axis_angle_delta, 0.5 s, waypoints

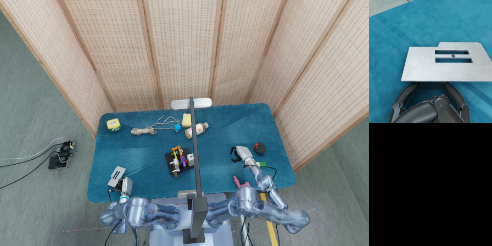R 351 -281 153, 6 81 -58, 100 -4 5, 27, tips -31 99 111, -51 119 134, -52 87 95, -55 85 65, -70 83 53. L 270 459 10, 30 59 -75, 89 -46 0, 34, tips 22 99 118, 45 122 139, 38 76 82, 48 74 63, 62 70 51. Camera -181 36 1406, 54 -2 -84, -6 -100 -1

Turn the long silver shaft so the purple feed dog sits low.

right position: 2.9 9.5 -4.7; rotation: 0.29 0.95 0.04 33.2; gripper: 3.1; thumb: 0.0 0.0 0.0; index: 0.0 -0.1 0.0
left position: 0.0 0.0 0.0; rotation: -0.48 -0.38 0.79 0.1; gripper: 0.0; thumb: 0.0 0.0 0.0; little: 0.0 0.0 0.0
